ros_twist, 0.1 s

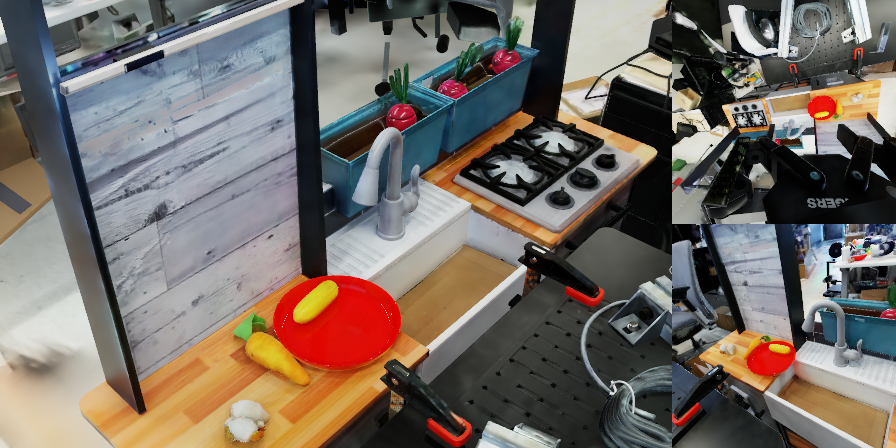R 326 -56 611, 10 -22 -97, 19 96 -19, 87. Camera 11 557 810, 56 -55 -62, -70 -71 0

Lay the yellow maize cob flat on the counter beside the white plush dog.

twist: {linear: {x: 0.098, y: 0.021, z: -0.170}, angular: {x: 0.09, y: -0.05, z: -0.28}}
gripper: {position: 0.087}
